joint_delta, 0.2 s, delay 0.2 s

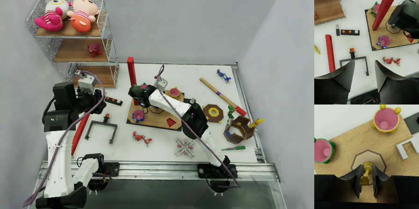R joints 52 136 122 -69 51 82, 382 10 94, 67 -41 -62, -54 -84 -2, 17. L joints 5 52 71 -58 23 10, 234 273 293, 76 -31 -57, -31 -95 11, 45. Camera -160 31 953, 51 -2 -86, 1 -100 3

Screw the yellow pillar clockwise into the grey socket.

R518483460562520454525 L500500500500500500499
